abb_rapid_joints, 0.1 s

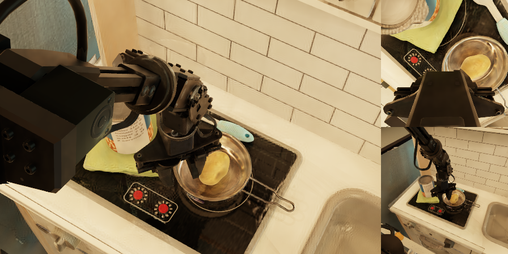R joints 2 17 33 1 40 -50, 272 7 56, -2 0 -100, 79 -62 -2, 23. Camera 21 -169 651, 44 28 -85, 54 -84 0
MoveAbsJ [2.3,16.8,33.5,0.9,39.8,-50.4], vmax, fine, tool0;
g_MoveTo 23.2;

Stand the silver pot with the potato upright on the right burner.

MoveAbsJ [1.1,6.6,31.4,0.4,50.1,-51.4], vmax, fine, tool0;
g_MoveTo 29.7;
